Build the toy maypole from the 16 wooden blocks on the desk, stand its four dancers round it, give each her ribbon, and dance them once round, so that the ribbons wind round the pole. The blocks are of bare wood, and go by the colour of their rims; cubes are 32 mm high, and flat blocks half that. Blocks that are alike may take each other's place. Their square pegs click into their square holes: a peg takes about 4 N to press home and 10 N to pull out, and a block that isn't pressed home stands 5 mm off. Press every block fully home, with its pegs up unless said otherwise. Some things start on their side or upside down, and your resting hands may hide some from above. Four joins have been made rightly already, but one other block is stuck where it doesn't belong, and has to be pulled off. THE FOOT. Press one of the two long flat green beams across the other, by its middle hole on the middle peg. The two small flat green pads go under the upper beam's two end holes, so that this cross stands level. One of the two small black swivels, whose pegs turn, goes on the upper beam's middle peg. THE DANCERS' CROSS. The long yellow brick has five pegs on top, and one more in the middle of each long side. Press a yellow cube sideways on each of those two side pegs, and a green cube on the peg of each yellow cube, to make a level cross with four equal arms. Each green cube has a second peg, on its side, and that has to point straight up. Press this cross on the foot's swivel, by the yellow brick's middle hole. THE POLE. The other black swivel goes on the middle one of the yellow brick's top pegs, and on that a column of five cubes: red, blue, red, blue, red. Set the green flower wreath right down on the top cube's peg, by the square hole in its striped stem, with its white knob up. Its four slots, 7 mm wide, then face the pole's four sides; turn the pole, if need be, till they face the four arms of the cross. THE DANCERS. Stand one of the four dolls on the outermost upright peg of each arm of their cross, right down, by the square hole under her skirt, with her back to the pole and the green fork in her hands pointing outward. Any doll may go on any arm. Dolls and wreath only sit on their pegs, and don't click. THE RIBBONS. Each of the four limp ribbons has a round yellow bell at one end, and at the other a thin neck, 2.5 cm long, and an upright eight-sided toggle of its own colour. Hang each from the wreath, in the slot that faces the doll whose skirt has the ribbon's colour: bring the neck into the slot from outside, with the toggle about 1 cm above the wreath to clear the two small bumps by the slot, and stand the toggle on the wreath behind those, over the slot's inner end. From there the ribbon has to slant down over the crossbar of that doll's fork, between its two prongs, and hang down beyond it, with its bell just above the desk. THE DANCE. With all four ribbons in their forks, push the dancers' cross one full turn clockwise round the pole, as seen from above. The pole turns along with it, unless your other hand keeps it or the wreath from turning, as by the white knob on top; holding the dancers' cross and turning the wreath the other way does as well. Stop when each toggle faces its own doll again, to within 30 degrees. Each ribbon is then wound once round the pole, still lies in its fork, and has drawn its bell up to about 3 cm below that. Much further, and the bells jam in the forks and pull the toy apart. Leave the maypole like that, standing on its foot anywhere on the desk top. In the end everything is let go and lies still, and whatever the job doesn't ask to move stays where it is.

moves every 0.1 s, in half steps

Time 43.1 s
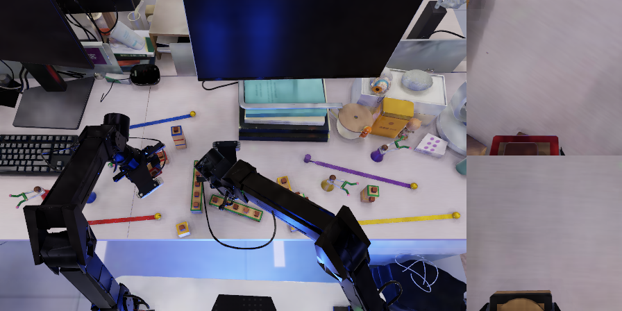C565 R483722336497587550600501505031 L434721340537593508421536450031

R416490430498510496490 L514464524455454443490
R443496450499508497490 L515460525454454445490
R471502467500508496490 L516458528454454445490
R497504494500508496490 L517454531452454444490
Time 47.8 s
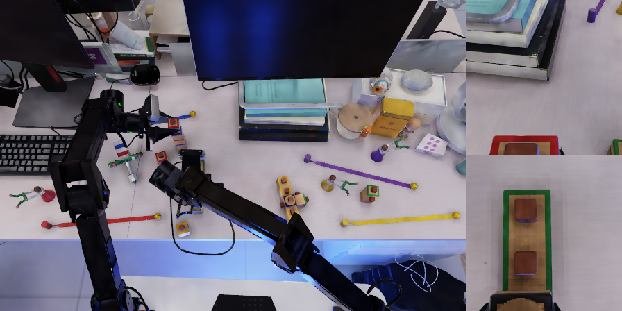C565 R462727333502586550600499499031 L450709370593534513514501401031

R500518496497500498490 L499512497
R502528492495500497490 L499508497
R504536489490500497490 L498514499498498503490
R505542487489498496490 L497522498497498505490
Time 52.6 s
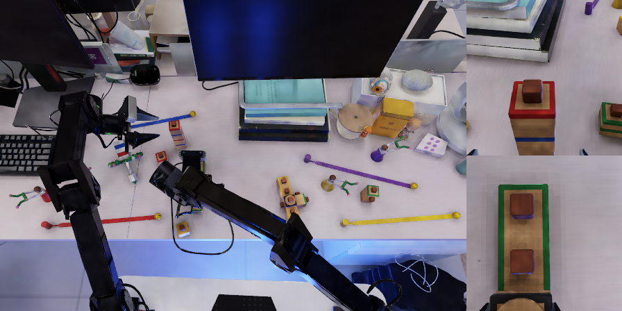C565 R463728333503587549600498498031 L436706368593534514515501401055

hold
hold
hold
hold
R499508497499498502490
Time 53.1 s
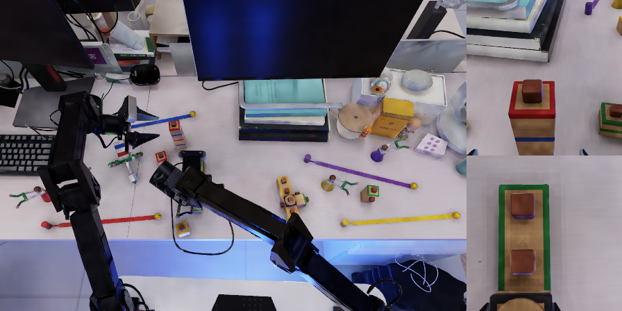C565 R463728333502587550600498498031 L436706368593534514515501401055

R501518494496498500490
R501516494
R502520492492498498490
R503526490492498498490
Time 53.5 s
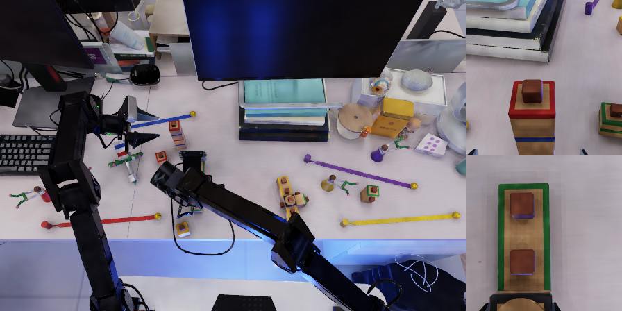C565 R463729333502587549600499498031 L436706368593534514515501401055

R504530489491498495490
R505532487491498495490
R505534487490498494490
R506538485490498494490
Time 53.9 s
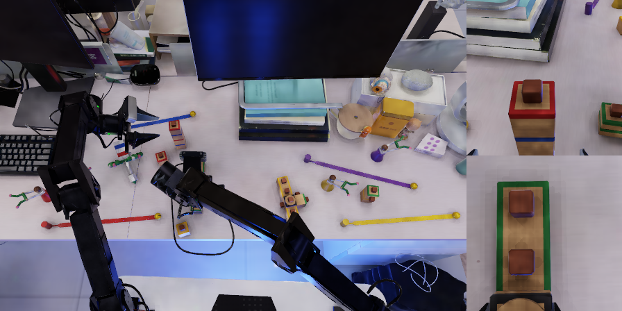C565 R463730333502587549600499498031 L436706368593534514515501401055

R506538485490498494490
R506536485489498496490
R506536485489498496490
R506536485490498494490
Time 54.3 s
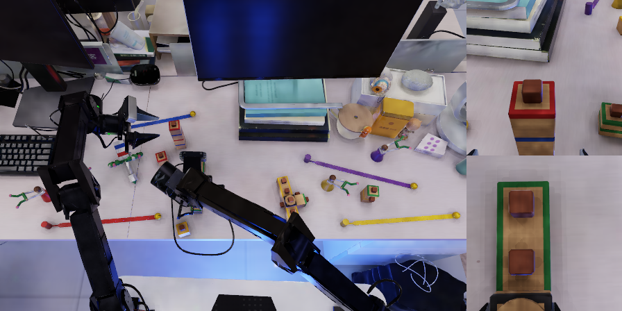C565 R463730333502587549600499498031 L436706368593534514515501401055

R506536485488498493490
R506536485488498493490
R506538485489498496490
R506538485489498496490
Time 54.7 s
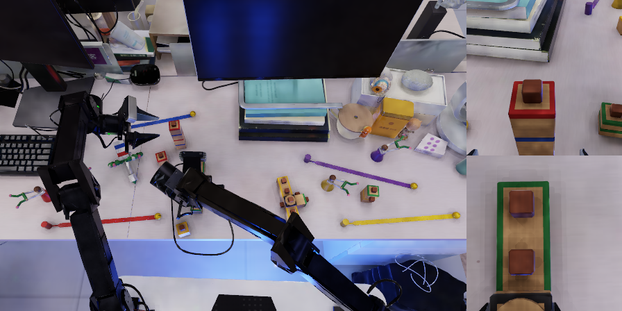C565 R463730333502587549600499498031 L436706368593534514515501401055

R506536485489498496490
R506536485489498496490
R506538485489498496490
R504512489490498497490
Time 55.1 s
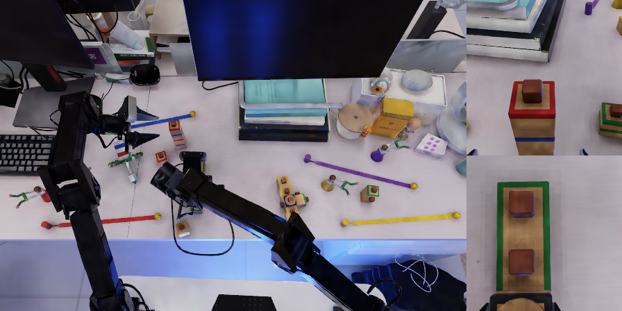C565 R463730333502587550600499498031 L436706368593534514515501401055

R502486492495498497490
R525460478498512499490
R546436462502524501490
R572446440506538501490
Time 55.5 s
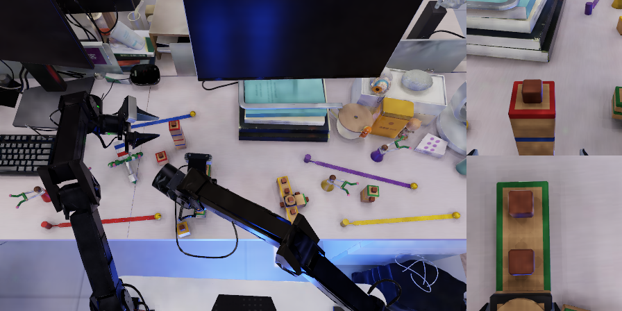C565 R469724328507588547599498489031 L436706368593534514515501401055

R591470428506548501490
R571492442504540500490
R545494466503528502490
R522488490506516501490
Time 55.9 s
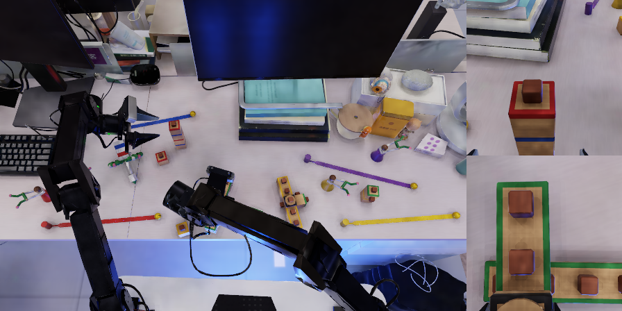C565 R480723317517588545595498469031 L436706368593534514515501401055

R509486501506508501490
R505488503
R503490502
R503490502
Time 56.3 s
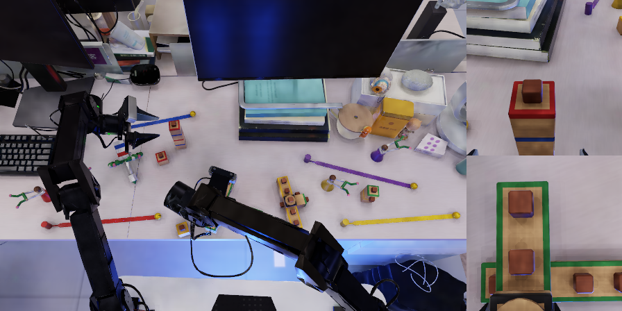C565 R481723317517588545594499466031 L436706368593534514515501401055

R503490502
R503492502
R502494501
hold
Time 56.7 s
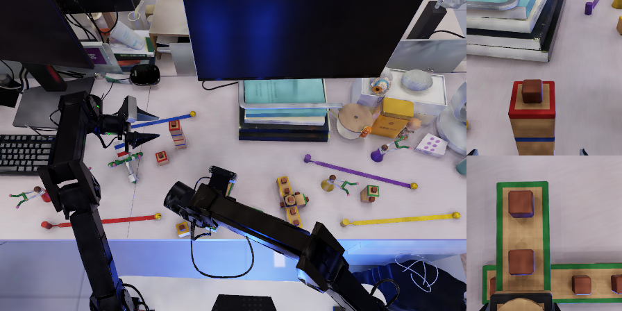C565 R481722317517587546594499466031 L436706368593534514515501401055

hold
hold
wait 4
R514504499
R529506498
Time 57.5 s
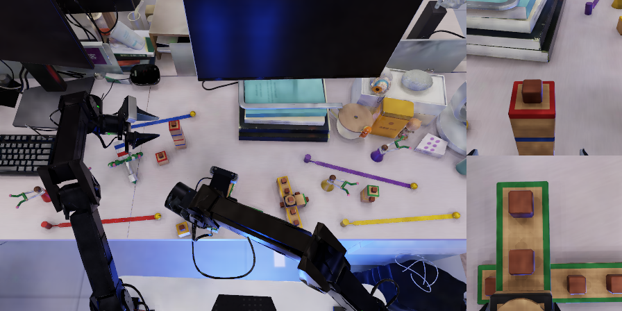C565 R483722317518587546594499466031 L436706368593534514515501401055

R548512498
R558518500500500500490
R538522502
R511522504
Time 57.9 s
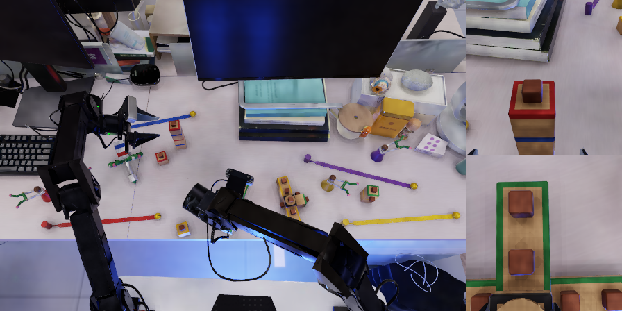C565 R492724316519587546594498465031 L436706368593534514515501401055

R496516502
R497508501
R500506500
R501506498
R501506498
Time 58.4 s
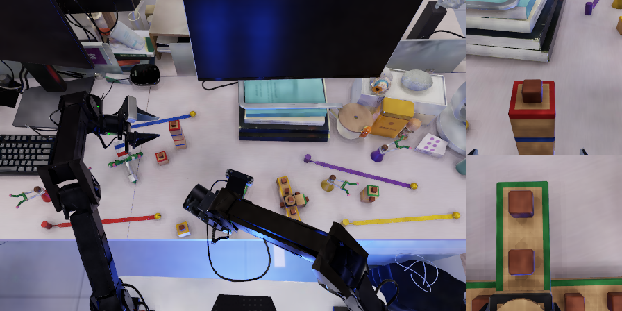C565 R491725317518587547594499465031 L436706368593534514515501401055

R500506500
R498504499
R500504500
R500504500
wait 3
R501514498
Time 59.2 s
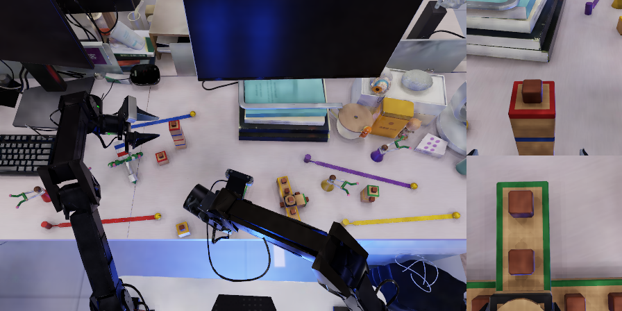C565 R491726317518587547594499466031 L436706368593534514515501401055

R501526498
R501520498
R498508499
hold
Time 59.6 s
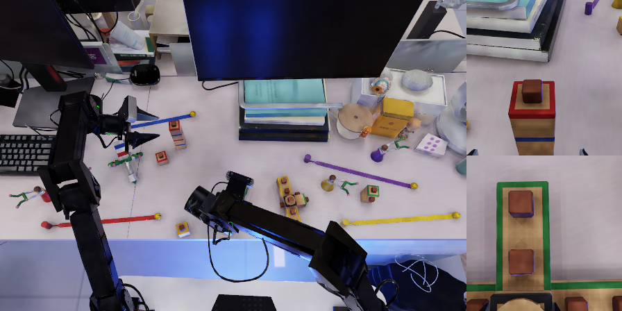C565 R492728317518587547594499466031 L436706368593534514515501401055

R499510497497500501490
R501516494494500499490
R501516494
R501520491494500499490
R502524489491500499490
R503524488491500499490
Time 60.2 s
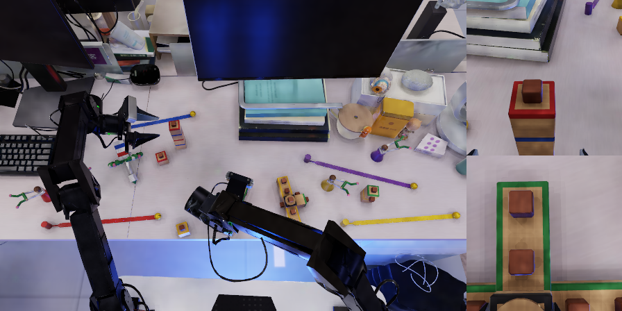C565 R492729316518587546594498466031 L436706368593534514515501401055

R504524486491500499490
R503530483489500498490
R503532483488500497490
R503530483488500497490
